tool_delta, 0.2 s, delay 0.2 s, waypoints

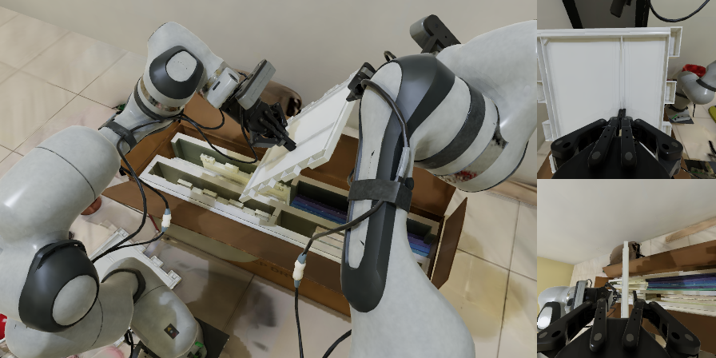R 170 488 508, -30 75 59, 75 57 -33, 45. L 48 651 549, 75 57 -33, -40 0 -92, 3. Camera 1282, 0 82 57, 100 0 0

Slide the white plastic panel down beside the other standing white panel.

R501501536501500500492 L499499500500500500497
